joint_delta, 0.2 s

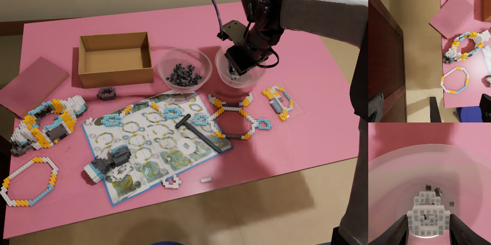R joints 5 128 96 -42 0 -21, 486 -263 40, 27 3 -96, 43 -90 9, 38. L joints 13 74 90 -78 7 11, 277 356 309, 47 -1 -88, 1 -100 2, 90. Camera 60 -6 570, 46 -14 -88, -17 -98 7

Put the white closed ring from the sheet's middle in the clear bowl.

R501498498504501501513
